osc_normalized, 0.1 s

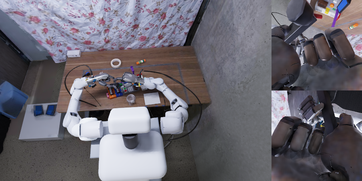R 423 113 275, -13 88 -45, -56 -44 -70, 50, tips -50 -126 238, -51 -188 243, -20 -140 138, -1 -142 133, 16 -149 128. L 438 141 243, -40 -64 -65, 85 -53 -1, 17, tips -81 148 211, -81 179 216, -43 152 124, -25 150 119, -8 162 112. Camera -192 -21 1305, 47 -1 -88, -6 -100 -1

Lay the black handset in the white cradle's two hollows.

[-0.002, 0.007, -0.005, 0.000, 0.000, 0.000, -0.03, 0.000, 0.000, 0.000, 0.000, 0.000, 0.000, 0.000, 0.000, 0.000, 0.000, 0.000, 0.000, 0.000, 0.000, 0.000, 0.000, 0.000, 0.000, 0.000, 0.000, 0.000, 1.00, 0.000, 0.000, 0.000, 0.000, 0.000, 0.000, 0.000, 0.000, 0.000, 0.000, 0.000, 0.000, 0.000, 0.000, 0.000]
